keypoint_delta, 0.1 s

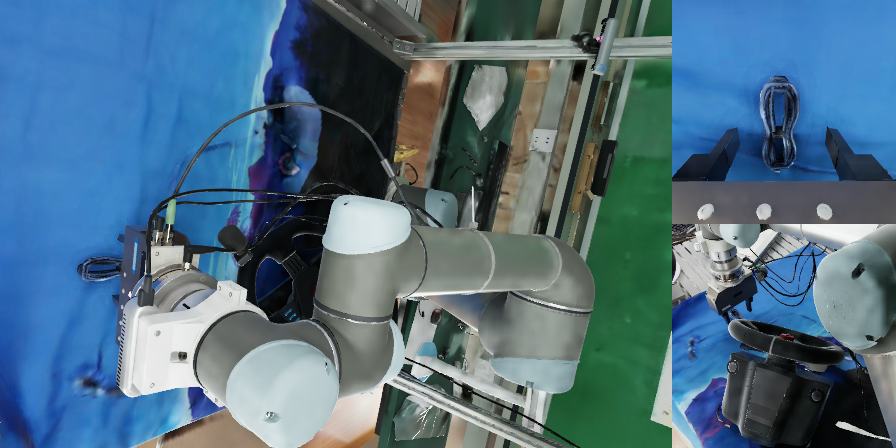R 258 556 -249, 15 99 -4, 26 0 96, 75. Camera 577, 75 58 -33, 61 -79 0

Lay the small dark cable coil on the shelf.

R500507500500500495502500503
